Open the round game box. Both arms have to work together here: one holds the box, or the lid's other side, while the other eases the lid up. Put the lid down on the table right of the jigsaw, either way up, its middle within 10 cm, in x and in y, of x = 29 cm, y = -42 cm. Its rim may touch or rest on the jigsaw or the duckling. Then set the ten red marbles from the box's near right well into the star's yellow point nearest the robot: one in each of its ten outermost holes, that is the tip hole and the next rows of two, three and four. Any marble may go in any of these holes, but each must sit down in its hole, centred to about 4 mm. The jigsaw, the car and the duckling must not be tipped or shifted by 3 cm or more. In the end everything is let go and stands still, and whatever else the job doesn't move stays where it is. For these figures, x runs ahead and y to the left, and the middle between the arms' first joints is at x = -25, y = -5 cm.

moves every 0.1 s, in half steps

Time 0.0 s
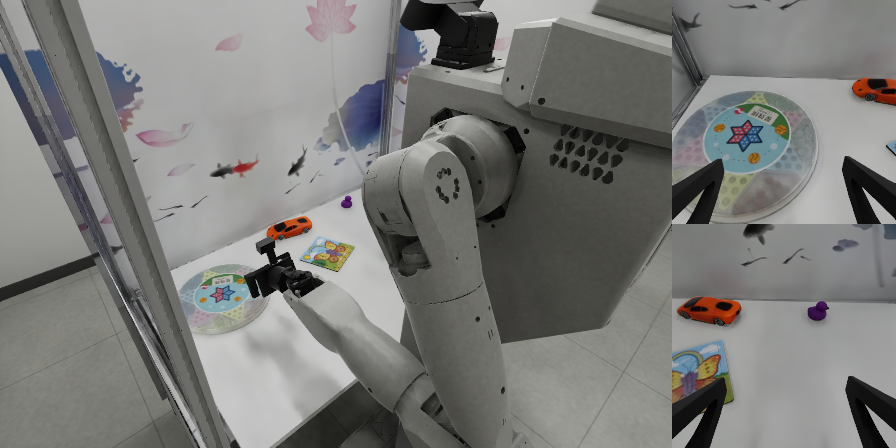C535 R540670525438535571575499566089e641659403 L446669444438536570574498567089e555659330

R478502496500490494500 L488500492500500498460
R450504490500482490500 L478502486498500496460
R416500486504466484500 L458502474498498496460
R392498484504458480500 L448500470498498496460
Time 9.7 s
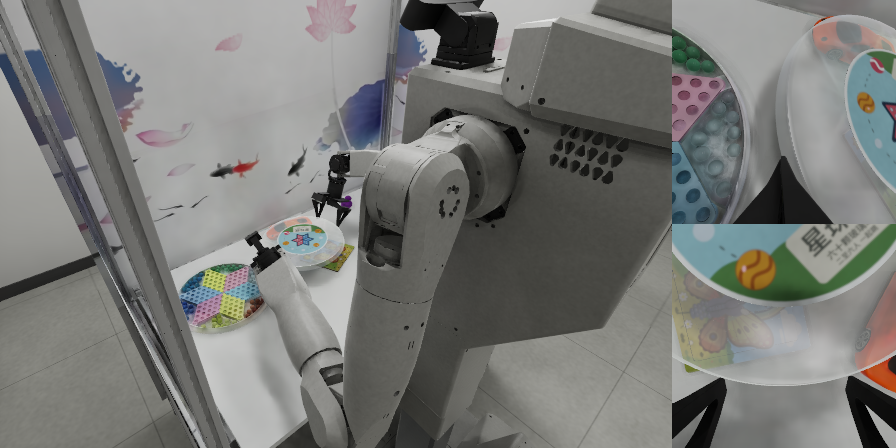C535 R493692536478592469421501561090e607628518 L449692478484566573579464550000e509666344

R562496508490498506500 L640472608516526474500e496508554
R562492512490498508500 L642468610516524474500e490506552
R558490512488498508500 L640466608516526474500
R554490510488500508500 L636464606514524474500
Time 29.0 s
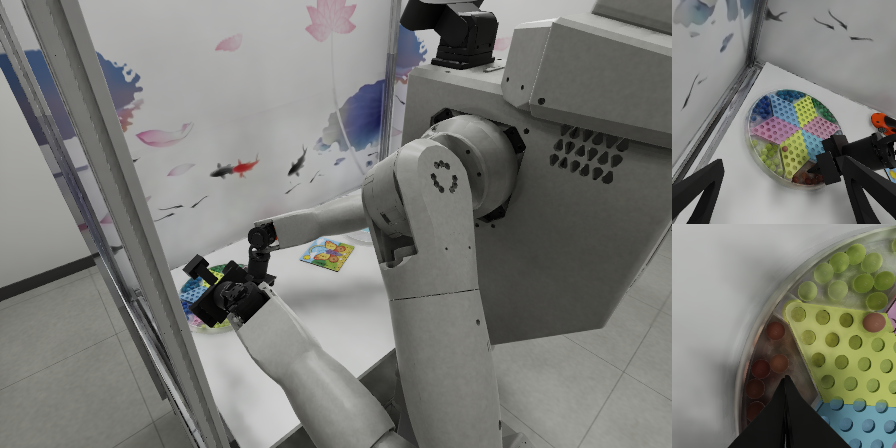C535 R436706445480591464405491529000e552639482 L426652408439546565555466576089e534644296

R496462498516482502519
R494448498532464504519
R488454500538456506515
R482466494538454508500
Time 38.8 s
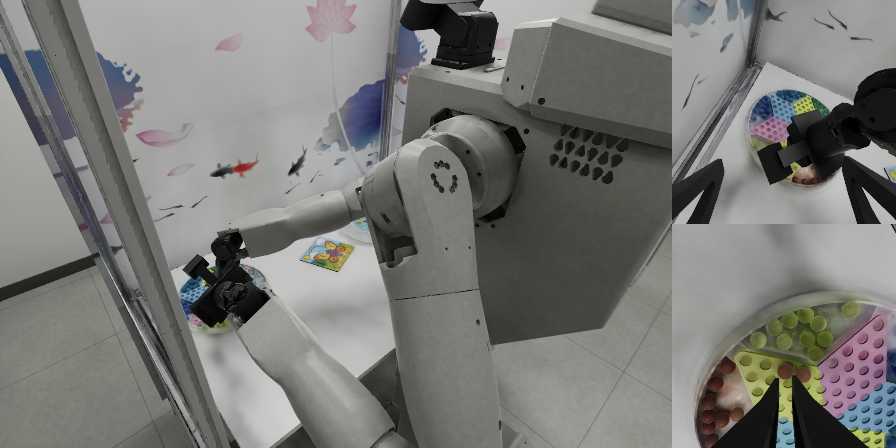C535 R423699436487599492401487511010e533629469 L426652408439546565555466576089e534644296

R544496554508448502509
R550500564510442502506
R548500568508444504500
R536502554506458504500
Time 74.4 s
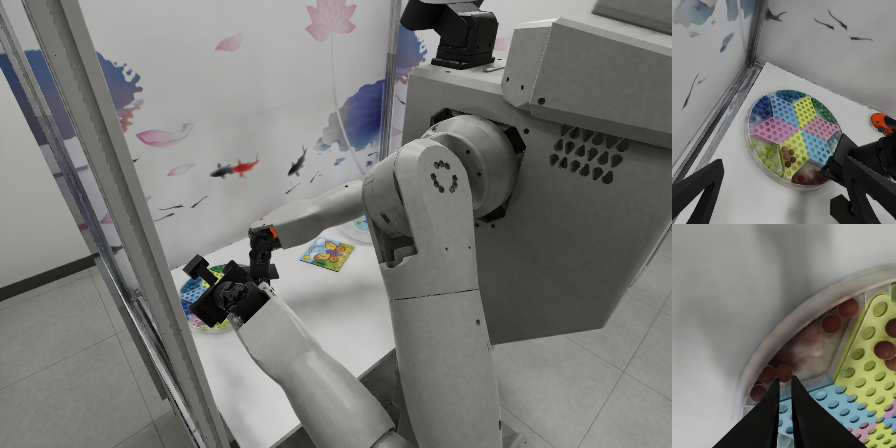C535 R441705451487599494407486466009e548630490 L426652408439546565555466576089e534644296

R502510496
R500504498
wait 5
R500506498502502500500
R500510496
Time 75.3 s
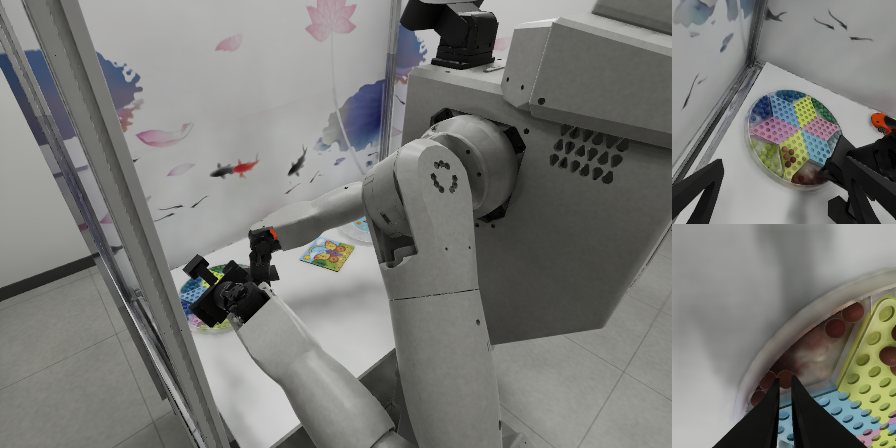C535 R441706451487599494407486466009e548631489 L426652408439546565555466576089e534644296

R492506492
R488504490
R490504490
R494504494
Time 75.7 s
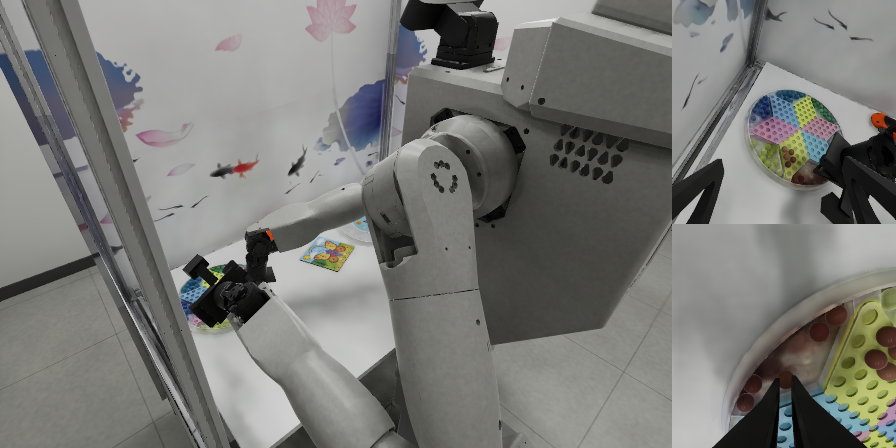C535 R438706450487599495407486466009e546630488 L426652408439546565555466576089e534644296

R500494498
R502484498
R502470500500522500510
R500460500500546498510
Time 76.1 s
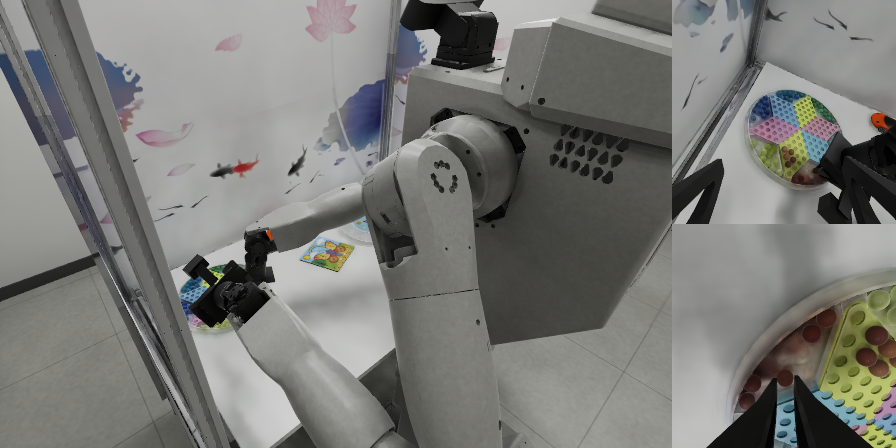C535 R438702448487599497404487475015e546631487 L426652408439546565555466576089e534644296

R498472500498556498506
R500494498498556496500e504524474
R504506494498556496500e504526468
R506512490498556496500
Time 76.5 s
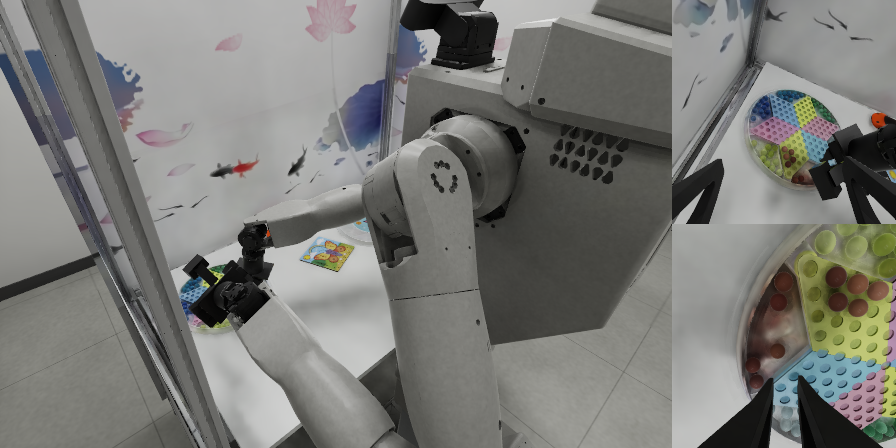C535 R437699452488599501402487512018e546633484 L426652408439546565555466576089e534644296

R504514486498530498500
R500516488498508498500
R500516494
R500512498
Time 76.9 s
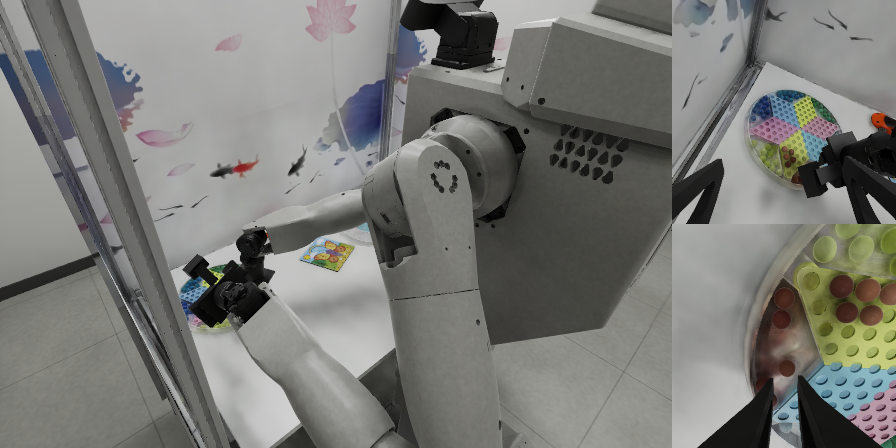C535 R438702449490600502404490526018e546635481 L426652408439546565555466576089e534644296

R500506496
hold
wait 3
R500508500
R500516500
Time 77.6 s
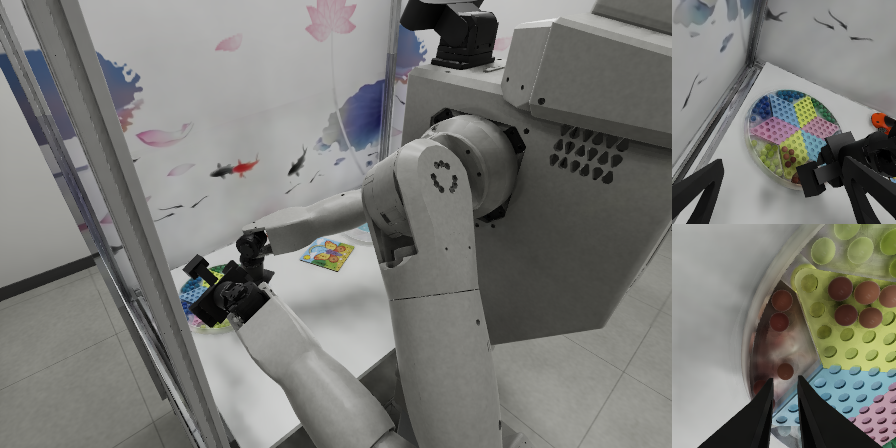C535 R438703449490599502404490526018e546636480 L426652408439546565555466576089e534644296

R500520500
R500520498
R500516498
R500512498
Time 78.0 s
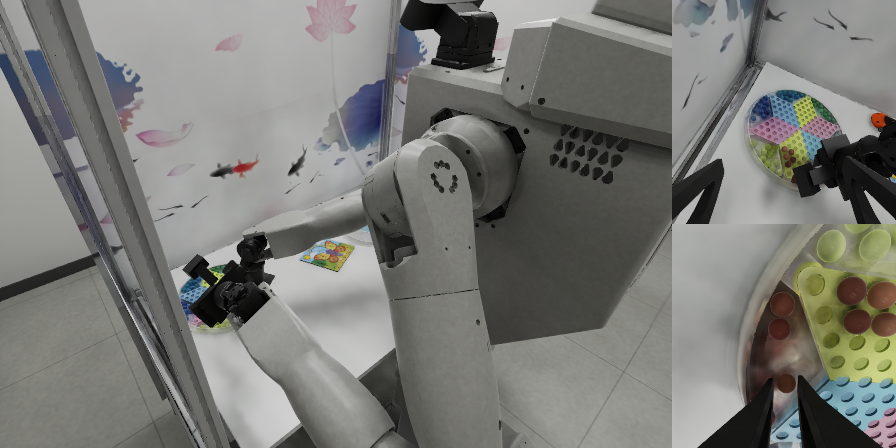C535 R438707449490599502404490526018e546637479 L426652408439546565555466576089e534644296

R500508500
R498504500
R498502500500500502492
R498500498500500502492
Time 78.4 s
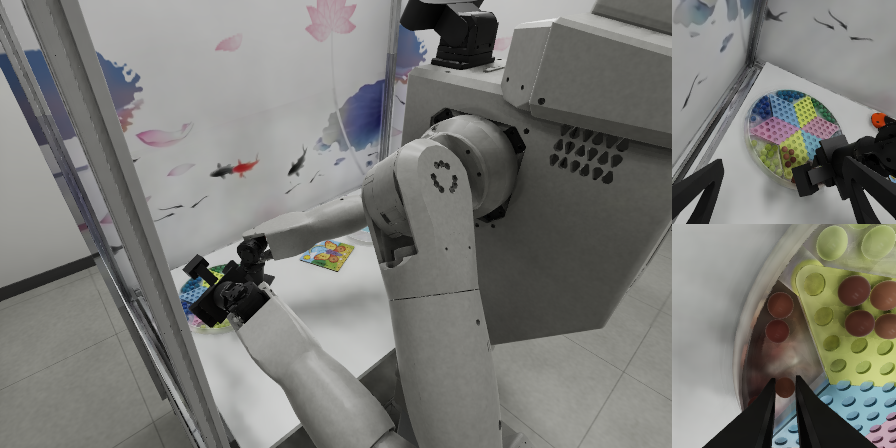C535 R438708450490599502404489526014e546637478 L426652408439546565555466576089e534644296

R504500504500500500495
R508498510500502498500
R506488510
R502478504
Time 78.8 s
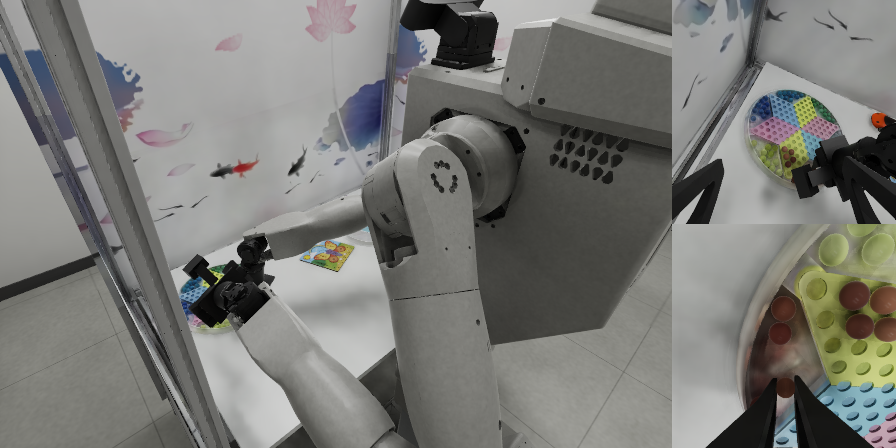C535 R438707449490599502404490525013e546637478 L426652408439546565555466576089e534644296

R502476504
R498470506
R488464498500498502500
R478456492498496502500
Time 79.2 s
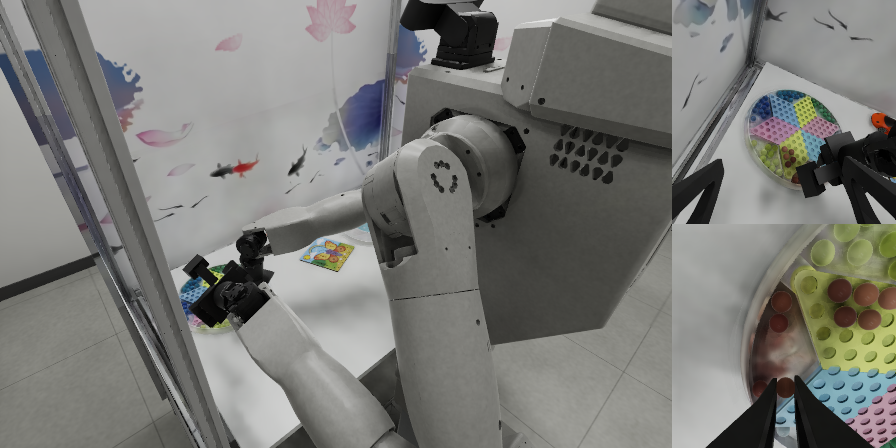C535 R438702449490599502404490525013e545635480 L426652408439546565555466576089e534644296

R462460484494494504500
R452466480492490504500
R450482472492490504500
R454494474494492502500
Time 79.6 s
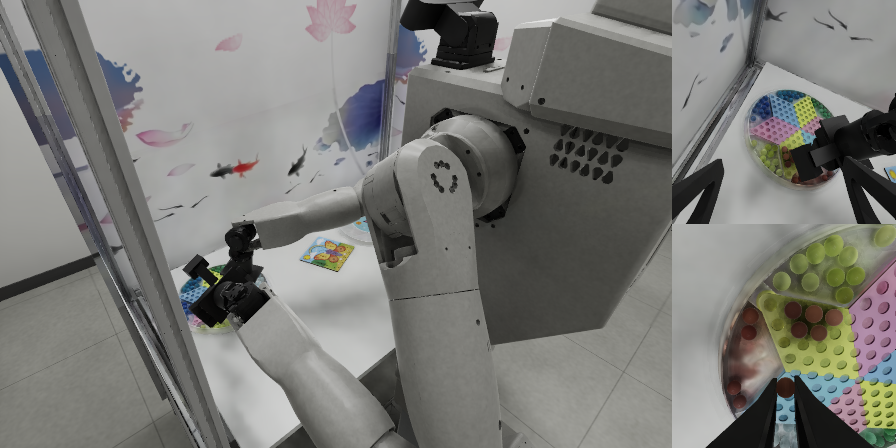C535 R430698446488599497403489520013e540632477 L426652408439546565555466576089e534644296

R466504482494494502500
R476510488496496500500
R486508494
R494508498498500500500
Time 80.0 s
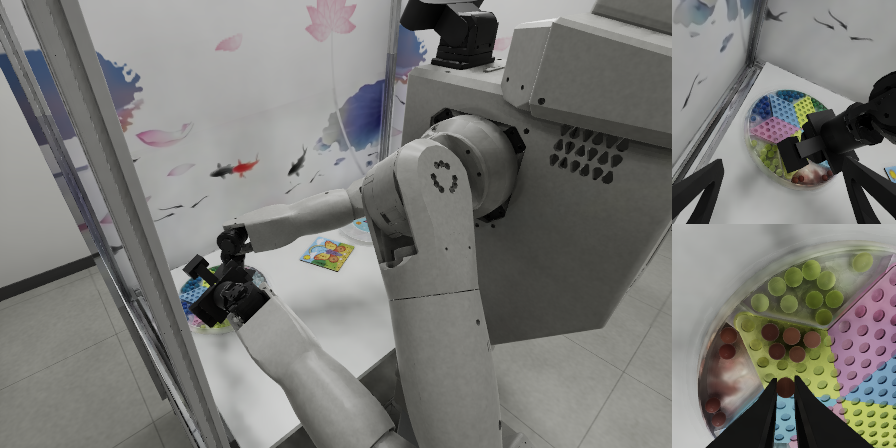C535 R425699444488599495402489517013e536631472 L426652408439546565555466576089e534644296

R498502498e496492506
Re498492508
R500498504
R498498504
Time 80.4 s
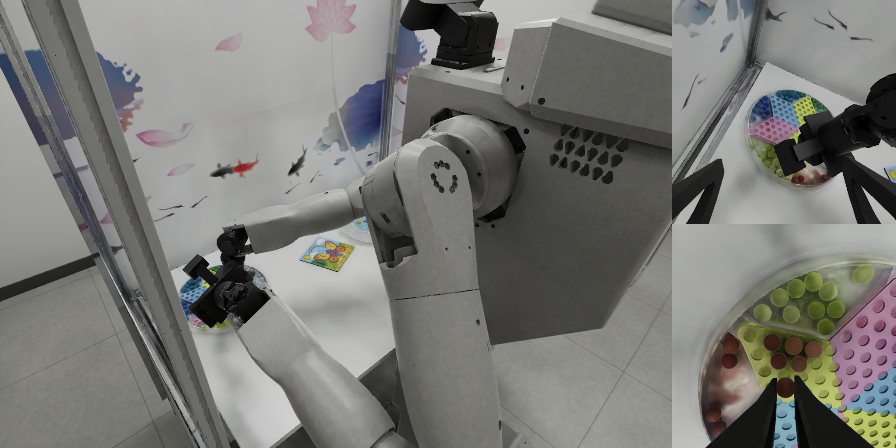C535 R425700442487599493402489517013e536630472 L426652408439546565555466576089e534644296

R498498504
hold
hold
hold
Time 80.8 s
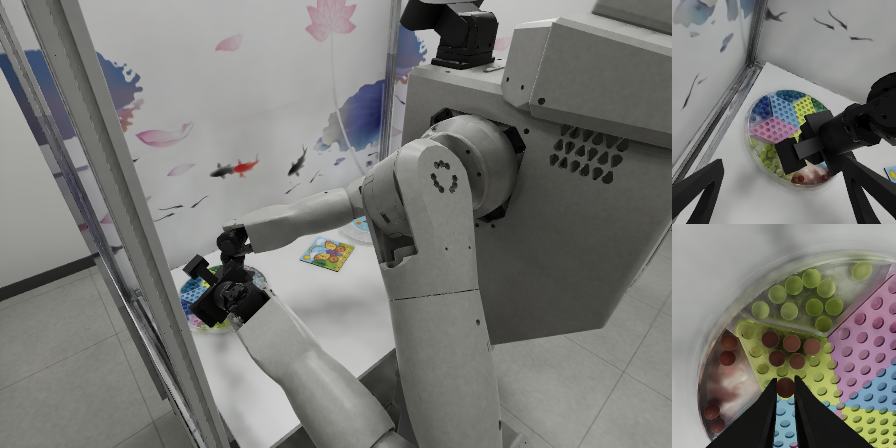C535 R425699443487599493402489517013e536630472 L426652408439546565555466576089e534644296

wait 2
R502508508
R504514512
R502516504
R500512494
R498510492
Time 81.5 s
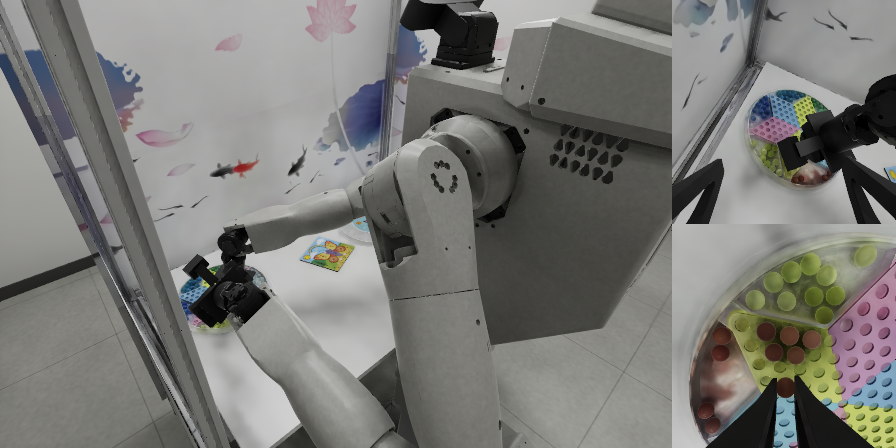C535 R425701445487599494402488518013e536630472 L426652408439546565555466576089e534644296

R500512494
R500510494
R500506492
R500504492500498500506
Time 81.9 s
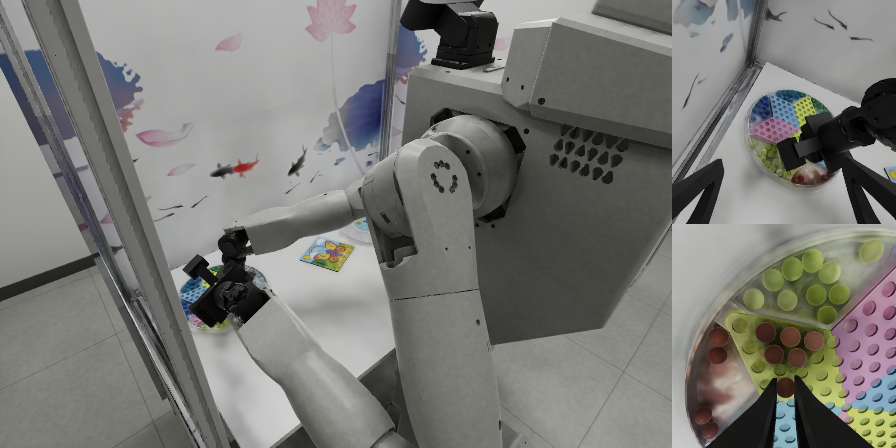C535 R425703445487599494402489518013e536631472 L426652408439546565555466576089e534644296

R502502494500498500506
R500502496500498500505
hold
R500500496
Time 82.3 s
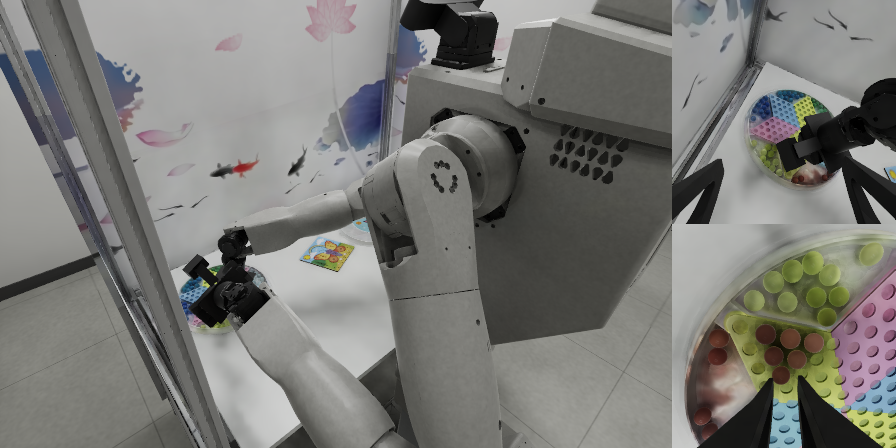C535 R424703445487599494402489518018e536631472 L426652408439546565555466576089e534644296

R500500496
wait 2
R504502504
R506502508500502498500e502494516
R506496510e500490518
R502488508
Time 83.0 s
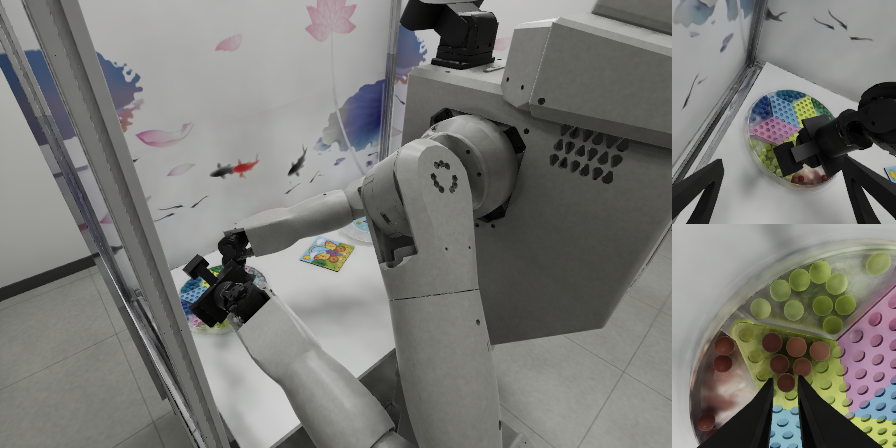C535 R425703443488599493402489517018e535630472 L426652408439546565555466576089e534644296

R500484508
R500484508
R512484510502502500491
R522484512504502500491
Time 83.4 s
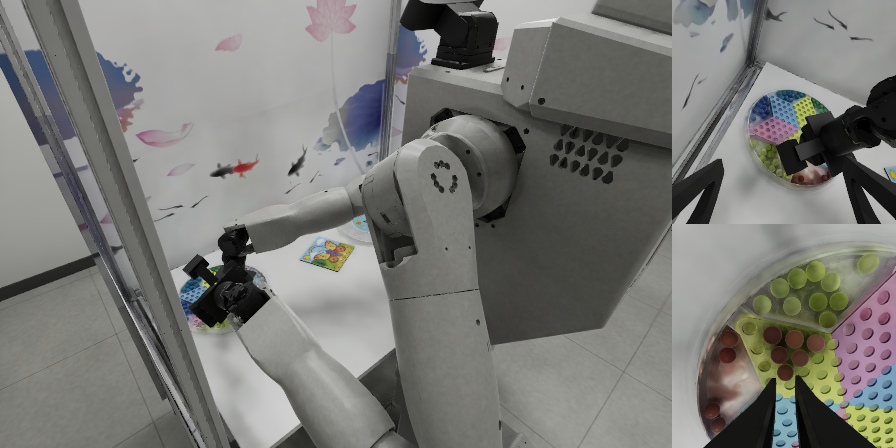C535 R425700443487599494402489517014e536629474 L426652408439546565555466576089e534644296

R544488526506500500495
R560492538508500500500
R572500544508502498500
R570506546508502498500
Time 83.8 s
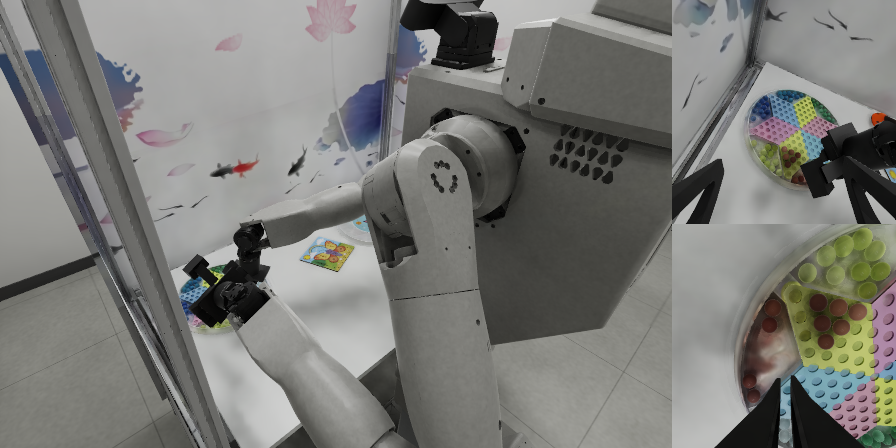C535 R437698448487599498402488516008e545631485 L426652408439546565555466576089e534644296

R554512534506502498500
R540516522504500498500
R520520510
R508522496
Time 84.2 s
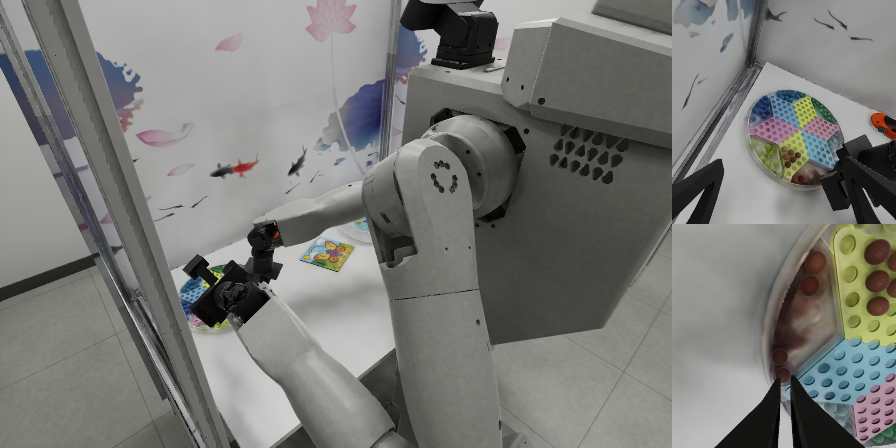C535 R444701453489599501402489517008e551632490 L426652408439546565555466576089e534644296

R502522490
R500518492
R500516498
R500516502
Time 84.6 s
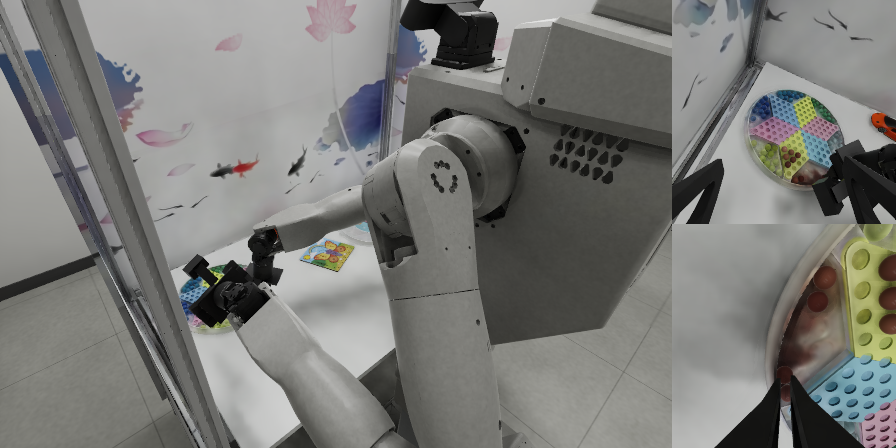C535 R444704452489599501402489517008e551634488 L426652408439546565555466576089e534644296

R500512502
R500508502
R502506502
R502506502
